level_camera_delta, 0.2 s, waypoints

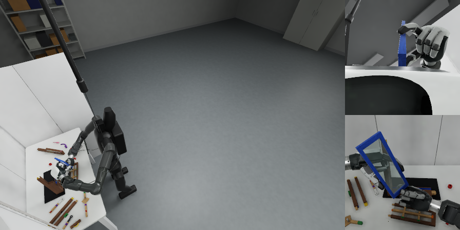R -975 1462 763, 45 -84 -31, -32 18 -93, 10, tips -57 137 171, -52 170 165, -41 122 106, -58 127 97, -85 124 93. L -959 1392 743, 8 53 84, -92 -28 26, 81, tips -4 101 190, -5 204 180, 5 124 115, 24 130 113, 45 130 116. Camera 1692, 0 72 70, 100 0 0

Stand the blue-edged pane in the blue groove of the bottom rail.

R500500500500500500490 L500500500500500500501t500500500i500499500
